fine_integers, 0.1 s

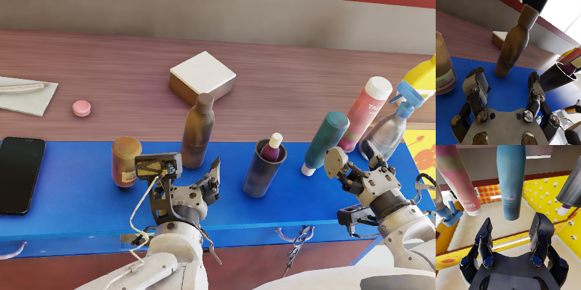R 450 -234 1020, 96 28 2, -28 96 0, 82. L 458 51 960, 96 -25 -8, -20 -89 40, 85. Camera -1 198 1588, 61 -25 -75, -15 -97 19
44996,-23357,102050,-2132,15453,2240,8185,45811,5060,96008,20222,1625,17684,8504

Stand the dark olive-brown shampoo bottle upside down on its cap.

44998,-23360,102043,-2134,15444,2244,8218,49290,3626,95311,20951,-1030,20300,8512
